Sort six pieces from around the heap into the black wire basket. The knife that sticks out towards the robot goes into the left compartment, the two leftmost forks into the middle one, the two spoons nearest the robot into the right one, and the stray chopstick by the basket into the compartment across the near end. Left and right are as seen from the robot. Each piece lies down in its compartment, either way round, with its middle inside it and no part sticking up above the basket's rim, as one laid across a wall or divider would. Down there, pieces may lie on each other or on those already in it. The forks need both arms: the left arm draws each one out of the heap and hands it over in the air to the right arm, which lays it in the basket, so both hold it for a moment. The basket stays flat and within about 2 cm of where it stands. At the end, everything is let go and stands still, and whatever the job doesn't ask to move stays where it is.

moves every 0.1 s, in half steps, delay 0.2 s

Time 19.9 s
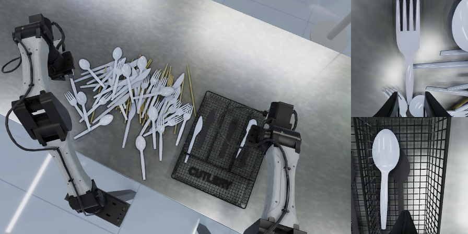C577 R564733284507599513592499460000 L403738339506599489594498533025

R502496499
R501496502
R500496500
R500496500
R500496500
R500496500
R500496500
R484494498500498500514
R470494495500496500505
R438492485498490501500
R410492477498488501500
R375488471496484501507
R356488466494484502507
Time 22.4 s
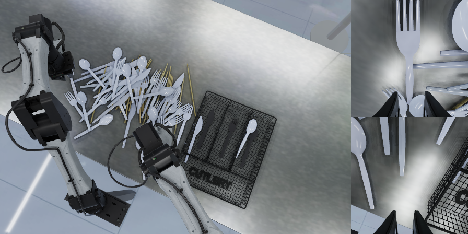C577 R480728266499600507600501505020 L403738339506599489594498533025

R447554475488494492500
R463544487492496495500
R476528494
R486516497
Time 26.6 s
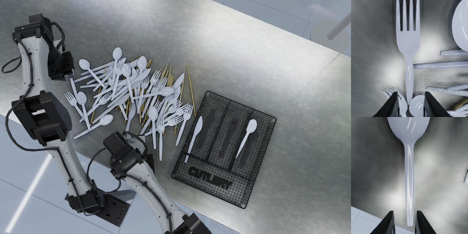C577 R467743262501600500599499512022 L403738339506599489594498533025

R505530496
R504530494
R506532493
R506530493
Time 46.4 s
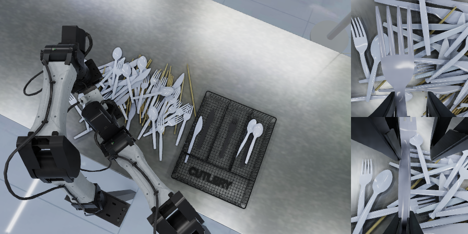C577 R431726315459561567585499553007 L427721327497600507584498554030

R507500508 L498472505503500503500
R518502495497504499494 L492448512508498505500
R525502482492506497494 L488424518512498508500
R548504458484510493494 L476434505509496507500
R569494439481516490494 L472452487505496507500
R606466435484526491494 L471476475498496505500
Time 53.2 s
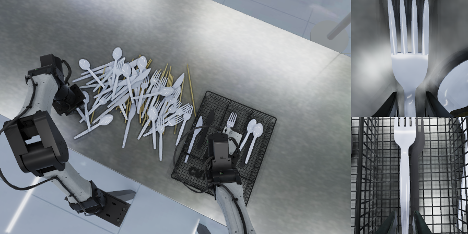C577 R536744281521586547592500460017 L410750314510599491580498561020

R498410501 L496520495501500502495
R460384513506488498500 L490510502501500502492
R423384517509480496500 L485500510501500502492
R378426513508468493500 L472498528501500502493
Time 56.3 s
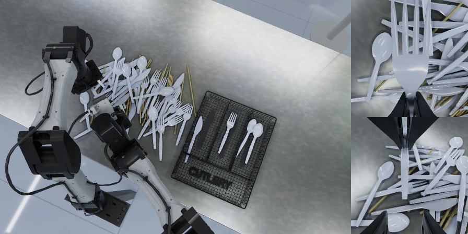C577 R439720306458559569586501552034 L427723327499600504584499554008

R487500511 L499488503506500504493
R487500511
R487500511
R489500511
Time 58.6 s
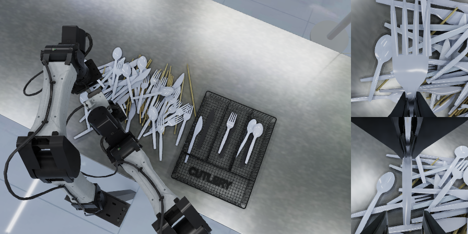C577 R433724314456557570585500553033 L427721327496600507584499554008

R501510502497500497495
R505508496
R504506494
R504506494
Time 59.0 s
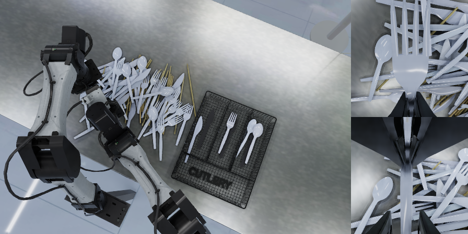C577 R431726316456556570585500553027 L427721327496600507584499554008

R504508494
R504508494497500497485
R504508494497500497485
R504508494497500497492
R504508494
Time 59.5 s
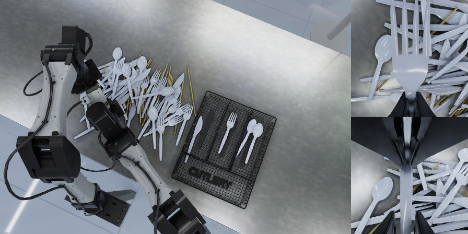C577 R431726316456556570585500553013 L427721327496600507584499554008

R504508494
R504508494
R504506494497500497488
R502504495497500499488
R500504496497500499494
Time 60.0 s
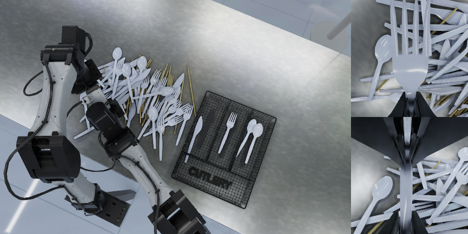C577 R432726316457557570585499553007 L427721327496600507584499554008

R502504495497500499494
R502504495497500499494
R500504496
R500504496
R500504496
R500504496
R500504496
R502504495
R502504495
R500504496
R500504496
R502504495
R502504495
R500504496
R500504496
R500504496
R502504495
R500504496
R500504496
R500504496
R500504496
R502504495
R502504495
R502504495
R502504495
R500504496
R502504495
R503504497 L500500500500500500523
R503504497 L500500500500500500523
R501502497 L500500500500500500518
R498494501
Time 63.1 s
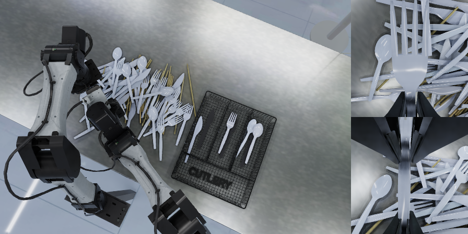C577 R432727316458559569585499553007 L427721327497600507584499554029

R497488503
R496488506504500505494
R496486506506500504494 L497484503503500501500
R496486506506500504494 L496470506505500502500
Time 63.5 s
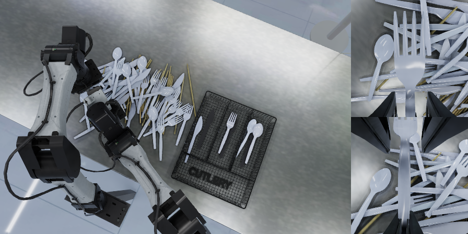C577 R433728315458560568585499553007 L427721327497600507584499554030

R503488492501502502494 L492444512508502505500
R513490478497504499494 L488424513511504506500
R538492455490510495494 L493436498507518508500
R562478439484518493494 L498460479503532507500
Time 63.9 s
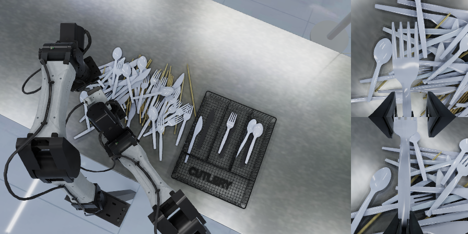C577 R434731314459562567585499553007 L427715330497599513584496553030

R596452439488528496494 L507486458496544506500
R621436447493538498494 L517500450495552504500
R646442456496546500494 L543532429490554502500
R660454466496552500494 L567556412487554499500
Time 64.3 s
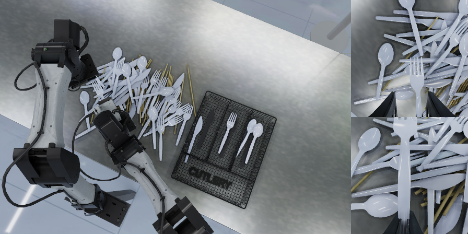C577 R449731300471574561590498544007 L428710325497599514593498536030

R674466473494556500494 L584574401484550498500
R675472470494556500494 L589578403488546496500
R671472466494554502494 L582580412490542495500
R668470463496552501494 L577582421490540497500
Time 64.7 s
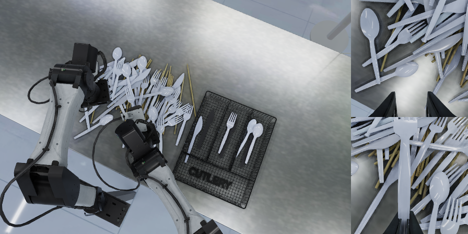C577 R472729295487578561597498524007 L439721308499600505599500512030

R668472463494552502494 L562574439495536498500
R669474460494552502494 L552570452495532498500
R668478458492552501494 L535552469499524496500
R669484454492550501494 L525538482501518497500
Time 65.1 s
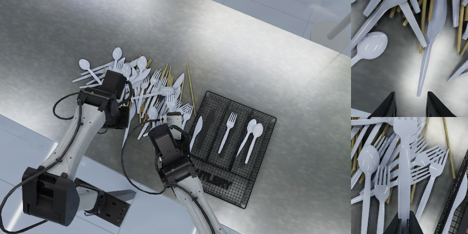C577 R499726289502582557600499498007 L450734295500600498600500491030

R661488455492548501494 L513520495503510497500
R655494452490546502494 L509510501504506499500
R622514461493536503494 L503502501
R590534467495526504494
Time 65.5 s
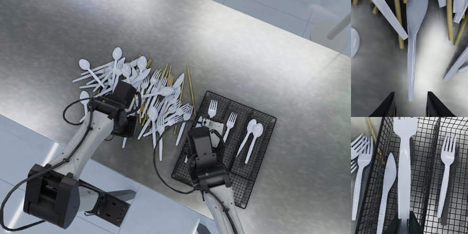C577 R527725283517585549596498472007 L453738293501600498599499484030

R546544480499514503494 L499502496
R518536495505506502494 L498504494
R501510514511502502494 L498504494
R501498519513502501494 L498504494
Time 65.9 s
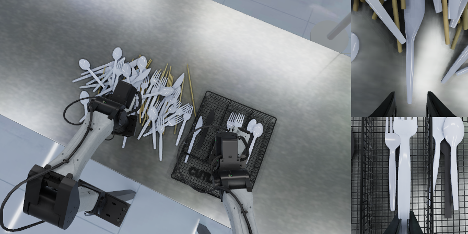C577 R539733276521589541592496461007 L454738293501600499599499484030

R501494519511502500494 L498504494
R501496514509502501494 L498504494
R502498510506502500494 L498504494
R500498511506502500494 L498504494
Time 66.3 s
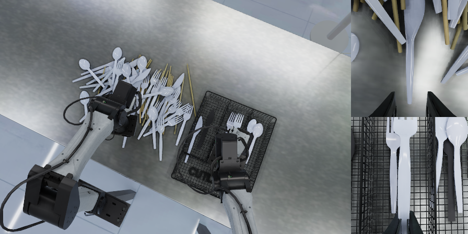C577 R539732278521588543592497461007 L454738293501600499599499484030

R500498511506502500494 L498504494
R502498510506502500494 L498504494
R504498509506502500494 L499502496
R502498510506502500494
R502498510506502500494
R502498510506502500494
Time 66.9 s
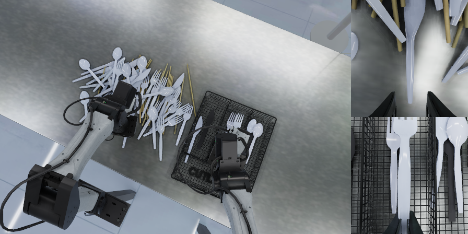C577 R539732278520588543592498461007 L454738293501600499599499483030

R502498510506502500494
R502498510506502500494
R501498508506502500494
R502500506
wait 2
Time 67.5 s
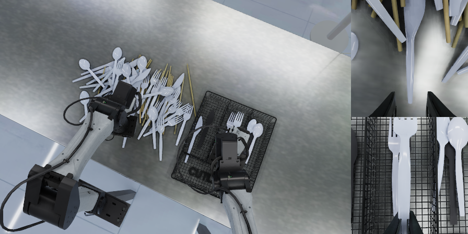C577 R539732279520587545592499461007 L454738293501600499599499483030

hold
hold
hold
R502516499
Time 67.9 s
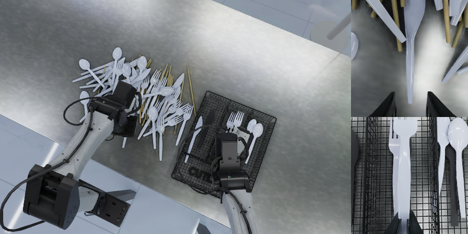C577 R539732279520587545592499460007 L454738293501600499599499483030

R502532499
R502550499
R501558504
R501548508
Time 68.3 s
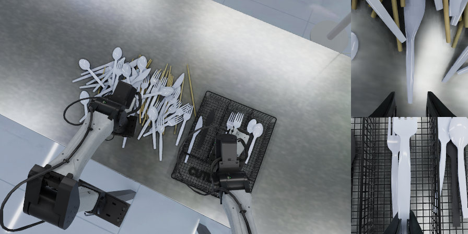C577 R539737278520587544592499460007 L454738293501600499599499483030

R502534510
R502514512506500500494
R502504512
R501500508504500499514
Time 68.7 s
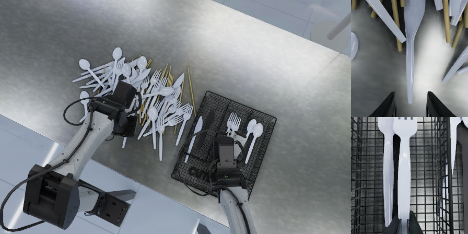C577 R539744278520587544592499460007 L454738293501600499599499483030

R500502504500500500510
R501502502499500498508
hold
hold
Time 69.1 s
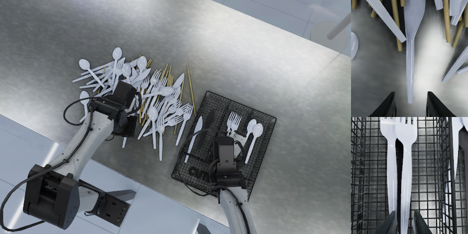C577 R539744279520587546592500460017 L454738293501600498599499483030

hold
R503486501
R503468501
R499430503
R497392510
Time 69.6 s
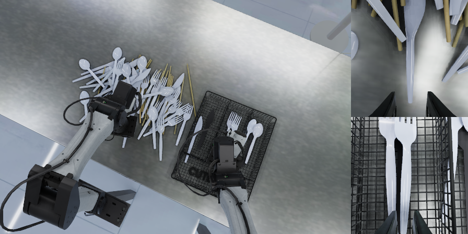C577 R539744278521587544592499460017 L453738293501600498599499483030

R477382552504488500500
R456394586502478499500
R431440615496466500500
R414484626489458498500
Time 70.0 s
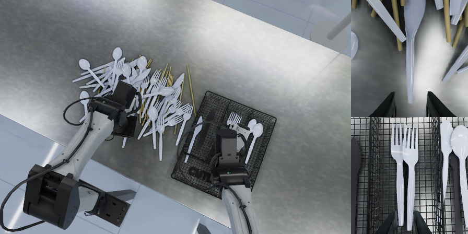C577 R538727287520584550592501461017 L453738293501600498599499483030

R407508626487454499500
R409504630489452500500
R411502629494450500500
R412508627494448500500
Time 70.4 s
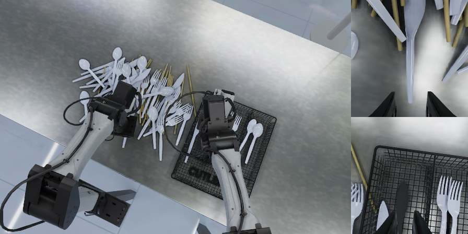C577 R525726311512586550598499478017 L453738293501600498599499483030

R422532597489450498500
R431552572484452498500
R448556533482460498500
R460546513485466499500
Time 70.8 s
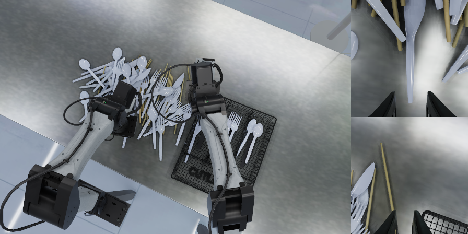C577 R515729334502585552600499498017 L453738293501600498599499483030

R473524496489476500500
R478504493494482500500
R483496494496486501500
R483494496499490503500
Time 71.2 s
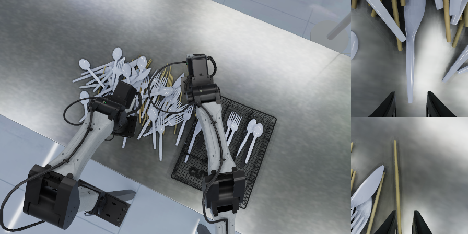C577 R512735336498588547600498509017 L453738293501600498599499483030

R483498496497490503500
R483500496496492501500
R483500496496492501500
R486502497498492501500
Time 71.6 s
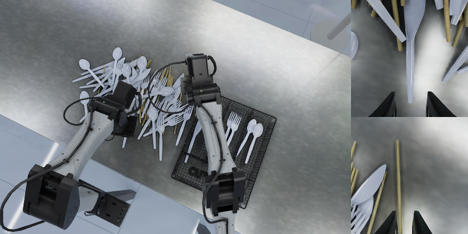C577 R512735336497588547600498509017 L453738293501600498599499483030

R485504495496492501500
R485504495496492501500
R485504495496492501500
R485504495499492503500
R486502497499492503500
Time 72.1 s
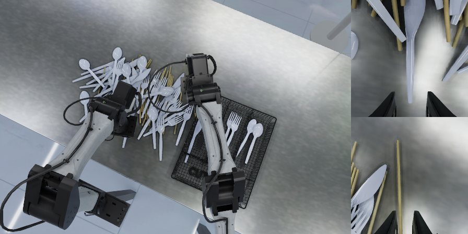C577 R512735336497588547600498510017 L453738293501600498599499483030

R486502497499492503500
R486502497498494501500
R488502496498494501500
R489502498498494501500
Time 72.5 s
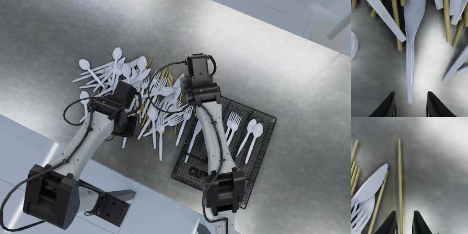C577 R511735336496589546599499511017 L453738293501600498599499483030

R489502498
R489502498
R489502498
R489500498
R489500498
R488500496
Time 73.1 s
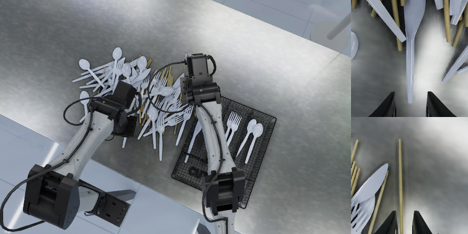C577 R511735336496589546599498511017 L453738293501600498599499483030

R488502496
R488502496
R488508496 L500506500
R487514494496496501500 L500510500
R487518494494496500500 L500512500
R488524492494496500500 L501516502
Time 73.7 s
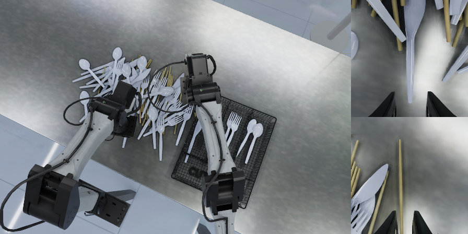C577 R511735336496589546599498511017 L453738292501600498599499483030

R488526492492496501500 L501516504
R487522490492496501500 L502516506
R487524490492498501500 L503518507
R487524490492498501500 L501518508
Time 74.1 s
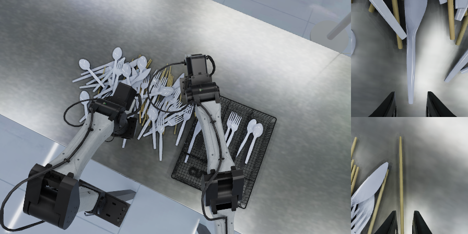C577 R511737335497590544599498511017 L453740292501600498599499483030

R488518492492498501500 L500520506
R488516492492498501500 L500522506
R488518492492498501500 L502524506
R489518489492498501500 L502524506
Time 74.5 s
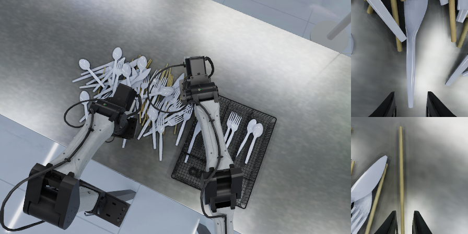C577 R511740335497591542599498511017 L453741292501600499599499483030

R487520490492498501500 L500522506498502501500
R488520492492500501500 L500522506
R488516492492500501500 L500522504
R490518491494500502500 L500524504
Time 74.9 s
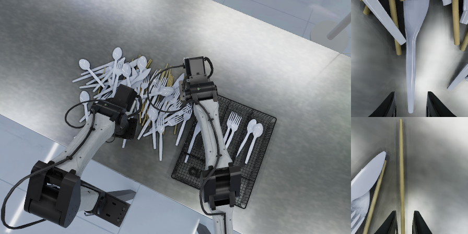C577 R510743334497592539599498512017 L453744292501600498599499483030

R490520491 L500526504
R493520492 L501526504
R492516495 L501528504
R491512499 L502528506
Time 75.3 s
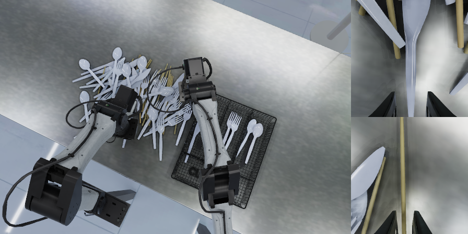C577 R510747333498593536599498512017 L453746292501600498598499483030

R491512499 L500526506
R490508502 L500526506
R491512499 L500526506
R492514495 L502526506
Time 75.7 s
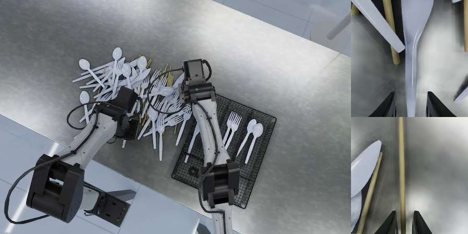C577 R510749334498593537599498512017 L453748292501600498598499483030

R500500500500500500500 L500500500
L500500500
hold
hold
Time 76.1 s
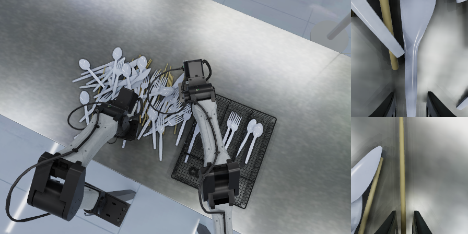C577 R510749334497592538599498512017 L453750292501600498598499483030

R497504499 L500508500
R497510499 L500514500
R499512498500500500492 L500514500500500500481
R499510498500500500492 L498514501500500500481
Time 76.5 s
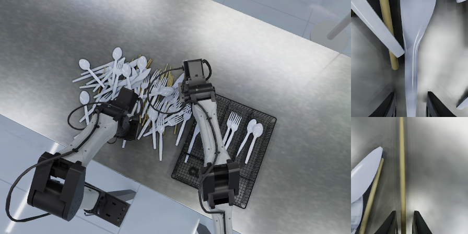C577 R510748334497592538599498512017 L453750292501600498598499483030

R499510498 L496514500501500502489
R500510496 L496514500
R500510496 L495514498
R500510496 L495514498
